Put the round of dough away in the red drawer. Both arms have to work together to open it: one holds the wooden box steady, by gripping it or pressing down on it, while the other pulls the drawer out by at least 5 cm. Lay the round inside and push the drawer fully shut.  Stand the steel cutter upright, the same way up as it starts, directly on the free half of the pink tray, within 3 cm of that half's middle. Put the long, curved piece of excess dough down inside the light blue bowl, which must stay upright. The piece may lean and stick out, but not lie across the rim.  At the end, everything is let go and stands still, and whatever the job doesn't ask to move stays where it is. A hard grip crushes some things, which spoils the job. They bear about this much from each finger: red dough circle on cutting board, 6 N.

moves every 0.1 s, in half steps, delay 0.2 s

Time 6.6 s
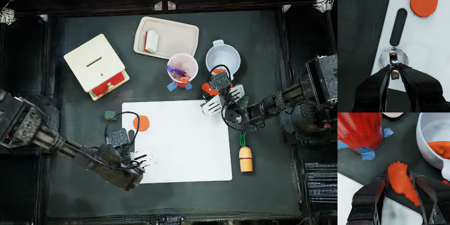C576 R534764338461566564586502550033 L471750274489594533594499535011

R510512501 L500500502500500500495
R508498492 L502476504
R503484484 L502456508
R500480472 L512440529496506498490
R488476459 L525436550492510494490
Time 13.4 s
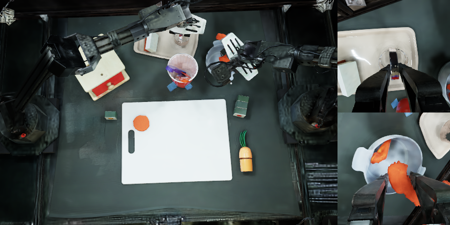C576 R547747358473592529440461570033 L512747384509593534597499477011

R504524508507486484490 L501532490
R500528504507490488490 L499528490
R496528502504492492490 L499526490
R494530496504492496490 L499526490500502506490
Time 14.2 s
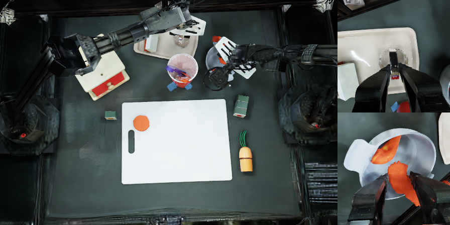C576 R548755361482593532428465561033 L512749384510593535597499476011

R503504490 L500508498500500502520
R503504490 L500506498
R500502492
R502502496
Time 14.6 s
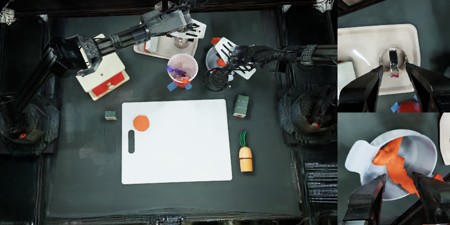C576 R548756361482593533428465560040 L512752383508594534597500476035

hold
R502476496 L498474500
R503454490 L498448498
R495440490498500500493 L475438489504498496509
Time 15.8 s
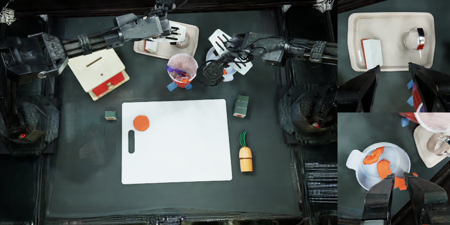C576 R540740357478595523430468564010 L495739375508591540598499482044

R421458514479508517500 L430470462510492497500
R443466513485506513500 L449480473506496498500
R441470513485508513500 L452484469508496498500
R429470510483508513500 L444488461512492499500
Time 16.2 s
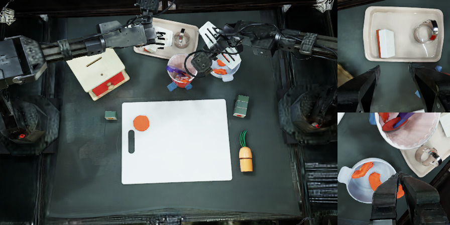C576 R530735357472595514435471570000 L485734369508589545599498486044

R417466511479508515500 L435484450516490497500
R441472511485506513500 L454492463512496501500
R439476511485508511500 L456496461514494501500
R427476510483510511500 L451500453518490501500
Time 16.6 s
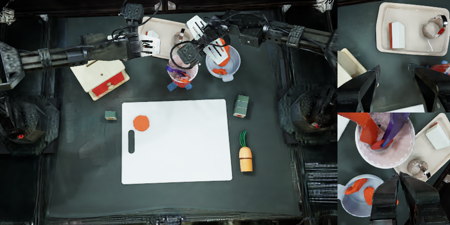C576 R518732357466594504440475576000 L476731362508585552599496491044

R413474507479510513500 L445498439520488501500
R438476506485508511500 L463500454516496503500
R436478504485508511500 L464504456518494505500
R426478504483510511500 L463508450522490505500
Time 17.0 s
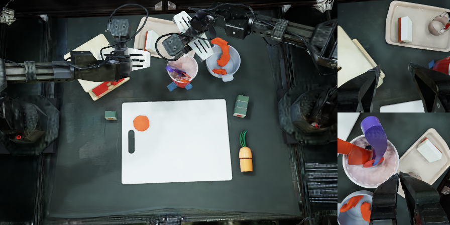C576 R508731357463593497444480580000 L470729354507580560600495496044

R412480501479510513500 L462510436526488505500
R438480502485508509500 L473510454518494507500
R434480496487508511500 L472512460518492509500
R422480496485508511500 L470516460522484507500
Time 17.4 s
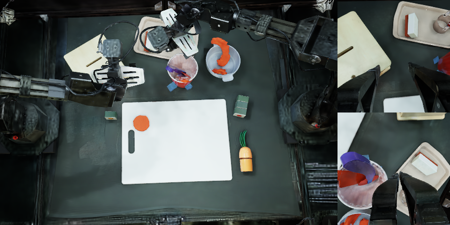C576 R496730358459591490449486585000 L465729344503572569600494501044

R408480493483510513500 L467522444526484509500
R436480494487506511500 L476520461517490511500
R434478494489508513500 L478524471513488511500
R422476494487510515500 L473530474516478509500
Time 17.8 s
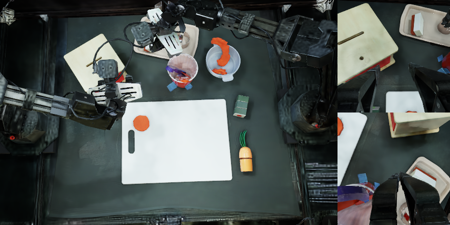C576 R485731357455588484454493589000 L462730335497565576599494509044

R410480491487512515500 L472534466518474509500
R434478492491508512500 L482522473512484509500
R434478490493508514500 L485528485506482508500
R428478494493510516500 L486534495504476506500
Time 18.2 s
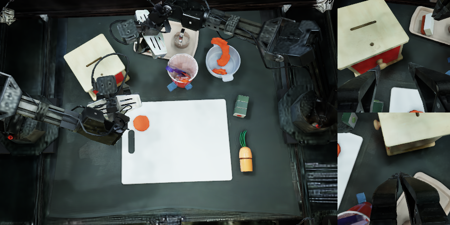C576 R473732356450585481460497592000 L458734330487558580598496519044

R424482492495510516500 L484538497504474506500
R438478492497508514500 L486532501504478506500
R446476493497506514500 L487534509500476506500
R452474499499506514500 L487534513498474504500
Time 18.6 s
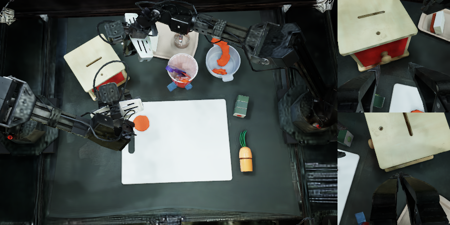C576 R463734355446582480466500594000 L457739327477556580595497530044

R458472500499506514500 L485534515498474504500
R462470498499504512500 L487530513500478504500
R468466498499504510500 L489524509500484506500
R478466499499502510500 L490522507500484504500
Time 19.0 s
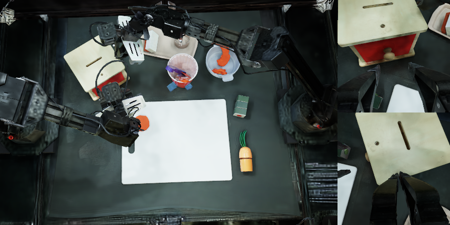C576 R457735354442579481470500595000 L456744328468557575591497541044

R488466501502500508500 L489520509500484504500
R490466501502500508500 L487520509500484504500
R492466502502500508500 L487520509500484504500
R492466502502500508500 L489518509500488504500
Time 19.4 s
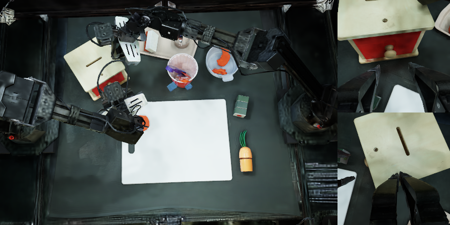C576 R454735353441579481471501596000 L456747329462558572588498548044

R492466502502500508500 L489512509500492504500
R494470502502500506500 L490506507500494504500
R494470502502500506500 L492506506500494504500
R496474502 L492506506502496504500
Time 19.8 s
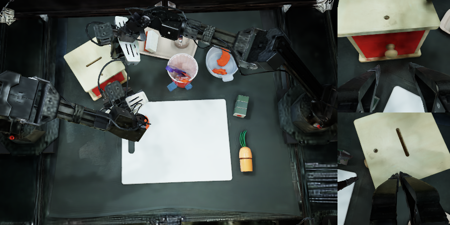C576 R454735353440578481471501596000 L455749329459558570586498551044

R498480500 L492506506502496504500
R500490500 L494502504
R500496500 L494502504
L496500502
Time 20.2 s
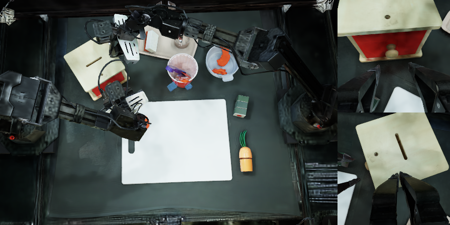C576 R453732354439577482471500596000 L455750330458558570585499552044

hold
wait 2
R498516492 L489510513
R495532484 L480518527500498500500
R497542482 L476520535
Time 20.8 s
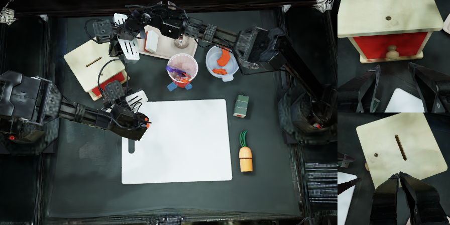C576 R453731354438577482471499596000 L454750330457557570585499553044

R499544486 L476516537
R502548494 L485508523
R504550496 L493502512
R504542498 L498498504500500500492
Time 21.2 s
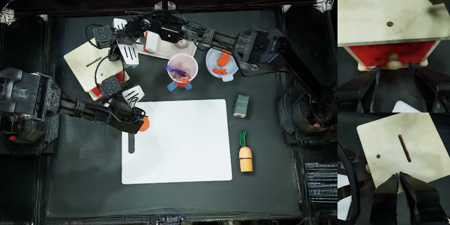C576 R452735352437576483471498596000 L451753335455557569584500554044

R504534498 L500498502500502500492
R506532498 L500498500500502500484
R506532498498498494500 L500498500500500500484
R506530498498498494500 L498496502500500500484
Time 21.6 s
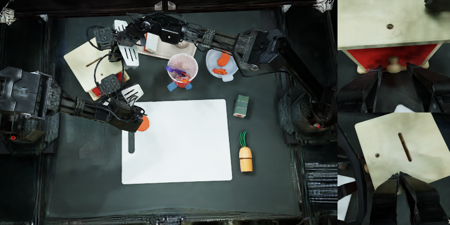C576 R452737352437575483471498596000 L450753336455557569584500554035

R506530498498500494500 L500498500500500500484
R504526500 L500498500500500498485
R504528500 L500498500500500498492
R504526498 L500498500500500500492
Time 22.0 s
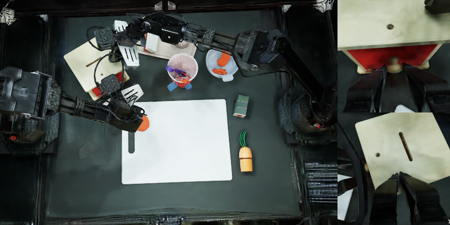C576 R452737352437575482471498596000 L450753336455557569584500554024

R504526500 L507498490500500500492
R504526500 L513498481
R504526500 L524498465
R506524500 L533498454
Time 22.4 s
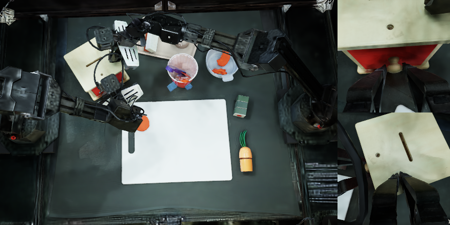C576 R452737351437575482471498596000 L450753336455557569584500554024

R506524500 L537498446
R506526500 L539498442
R506526500 L537498444
R504524500 L533498450
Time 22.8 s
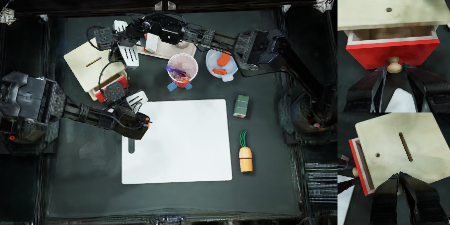C576 R452737351436575482471498596000 L456753328455557569584500555024

R506524500 L524498465
R506524500 L513498481
R506500500 L507498490500500500522
R506480500 L504498494502500500522
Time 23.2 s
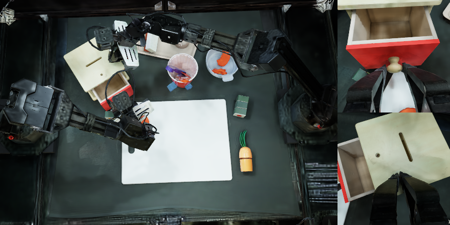C576 R452737351436575482471498596000 L459753323455557569584500555024

R531466510498502496540 L504500492500502500515
R549452519498504498540 L506502492
R547450521500506500540 L506502492
R554444535502508504531 L511500487500500500518
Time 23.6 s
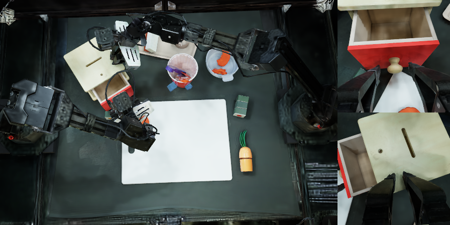C576 R455737351440578481471500596021 L459753322455557569584500555044

R566446538502508504518 L515496481500500500518
R574446540500510504507 L517494475500500500510
R578446540500512504500 L528494470494500498500
R578450536500512504500 L536496466490500495500
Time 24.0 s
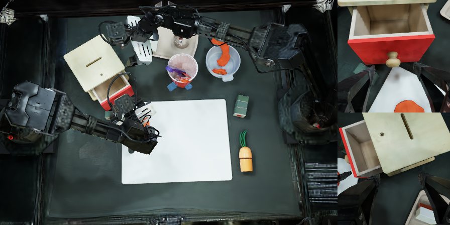C576 R467732354441579483474501597061 L462752319456557569584499555060

R578454532500510504500 L540496464486500495500
R581458529502510504500 L542510464484502495500
R583466523502510504500 L542524462484504493500
R583466521502510504500 L542532464482504491500
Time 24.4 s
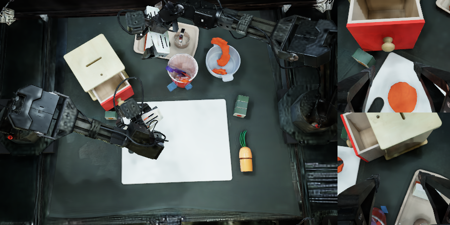C576 R478727358440579485478502598061 L468751314457562565584500555060

R583472517500510502500 L538530470487504489500
R586478511500508502500 L531526476488502491500
R586480509502508502500 L525524479490502491500
R586484503502508502500 L517514487494502496500
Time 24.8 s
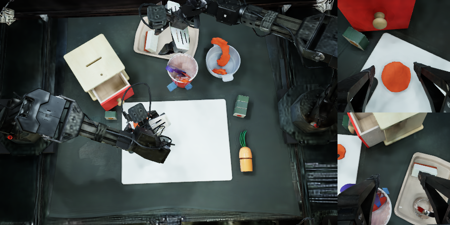C576 R495724360439579488483501598061 L475757308462570560584500554060

R586490501502508502500 L508508492
R584494497500508502500 L504504496
R586496497500510500500
R586498495500510500500
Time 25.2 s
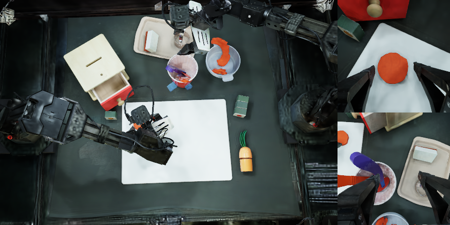C576 R507722359439579491485500599061 L477758307464572559585499553060

R585500493502510500500
R585504493500512500500
R585508493500514498500
R585510493500514498500
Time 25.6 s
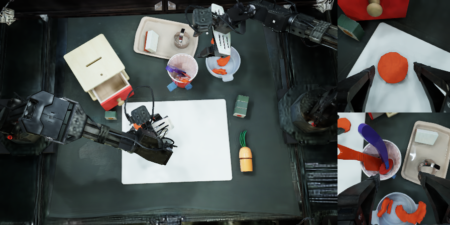C576 R522722357439579494490500599061 L477759307464572559585499553060

R585512491500514496500
R585514489498516496500
R585516489498518496500
R581518491498520496500
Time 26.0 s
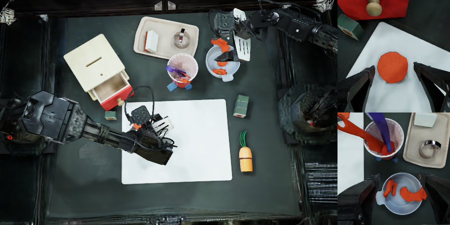C576 R536722355439579499497498600061 L477759307464572559585499553060

R573518490498518494500
R561518491496516494500
R550516495496514496500
R538516496496512496500
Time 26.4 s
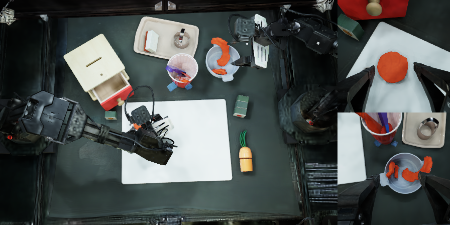C576 R549724352440580506506498600061 L477759307464572559585499553060

R532516498496510496500
R526514497496508496500
R524512499496508496500
R522514499494508496500
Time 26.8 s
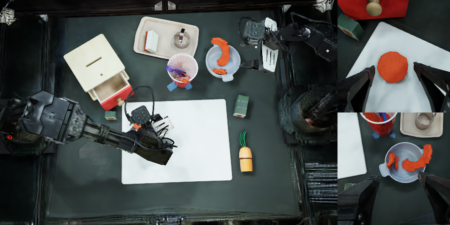C576 R555724351441581509511497599061 L477759307464572559585499553060

R522512499494508498500
R522514499494508498500
R520512501496508498500
R512512501496506498500
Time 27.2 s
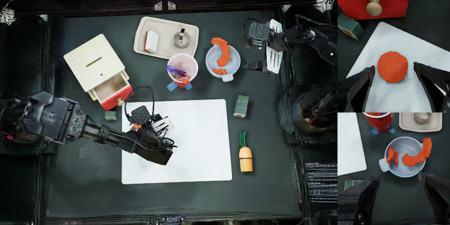C576 R559725350442581511514497599061 L477759307464572559585499553060

R508510500496504498500
R506510502496504498500
R506510502494504498500
R504510504494504496500
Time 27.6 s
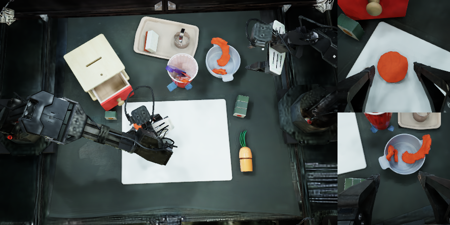C576 R560725350442581511515497599061 L477759307464572559585499553060

R504510504496504498500
R502508502
R500506502
R500504500
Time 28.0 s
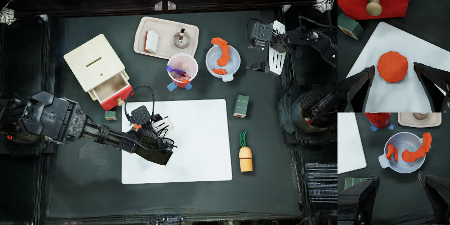C576 R561726350443581511516498599061 L477759307464573559585499553060

hold
hold
hold
L498504502498508500500
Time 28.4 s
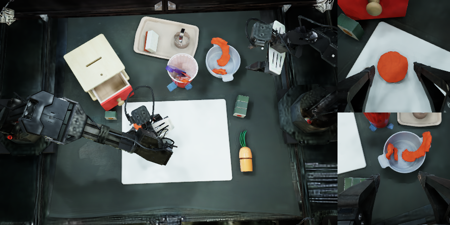C576 R561726350443582511517499599061 L477759307464573559585499553060

L498508502498516498500
L494510502500522500500
L494506504502522498500
L496500502500516498500
L498496502500508498500
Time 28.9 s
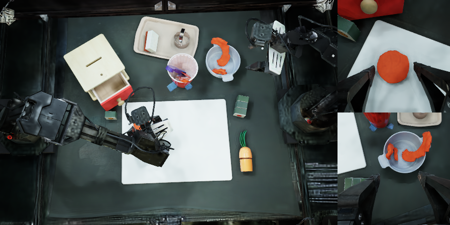C576 R561726350443582511517499599061 L477761307469573561589500545060

L498500504
L496506504
L498508504
L496512504
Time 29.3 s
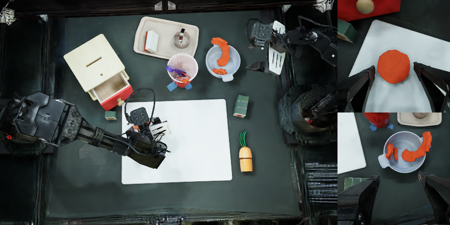C576 R561726350443582511517499599061 L477762307473573562591499540061

L496516504
L494518504
L494514504
L494508506
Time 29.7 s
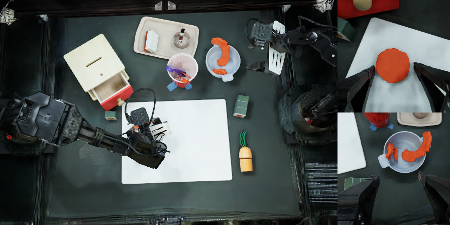C576 R561726350443582511517499599061 L477763306474574562592499540061

L494506506
L494506504
L494506504
L494504504
L494504504
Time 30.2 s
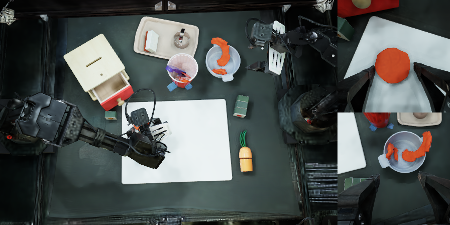C576 R561726350443582511517499599061 L477764307474574563592498540061

L494504502
L496504502
L496504500
L496504502
L498504502
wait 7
L498504502500498502491
L498504502500498502491
L498504500500500502494
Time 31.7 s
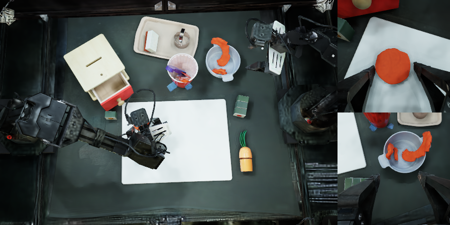C576 R561726350443582511517499599061 L477764307474573563592498540059

L498504498
L498504498
L498504500
L496484500496500500500
L494464502
L485434509486498491500
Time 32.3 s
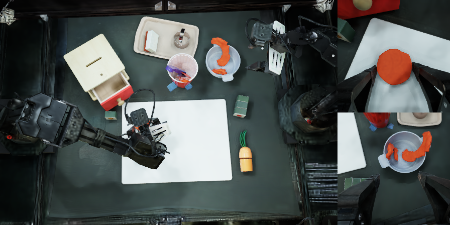C576 R561726350443582511517499599061 L476764307474573563592499540055

L481410521481496483500
L474390533473494474500
L466386538469492474500
L459388546467490476500
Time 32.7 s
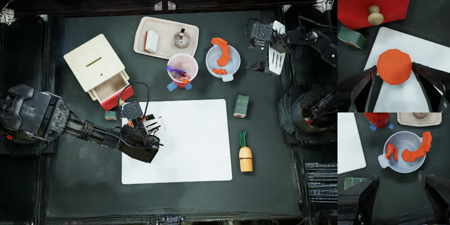C576 R561726350443582511517499599061 L472755308475578557591500541055

L455392550465488480500
L455408558465486482500
L452424561465484484500
L463460554471486484500
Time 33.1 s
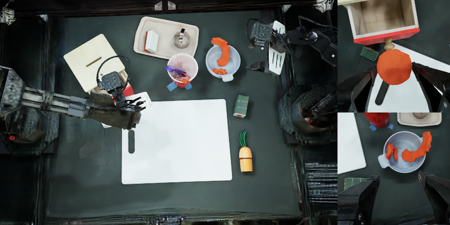C576 R561726350443582511517499599061 L464737316482591538589499546055

L474484541477490485500
L484500529483494485500
L491502522489496487500
L495498518493496490500
